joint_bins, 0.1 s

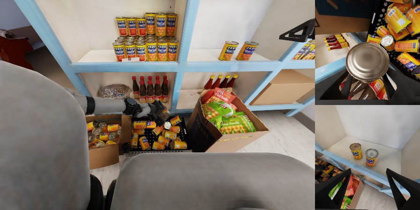R joints -61 84 -31 -74 66 27 -57, 558 -491 146, 79 42 -44, 47 -88 0, 89. L joints -56 46 -85 -97 -40 -7 -6, 479 20 -255, 39 -65 -65, -25 61 -76, 64. Torso joints 21. Base. Camera 63 61 234, 70 -1 -72, -1 -100 1

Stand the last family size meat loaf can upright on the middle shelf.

128 128 128 128 128 128 129 255 131 131 128 117 136 138 133 65 128 128 128 128
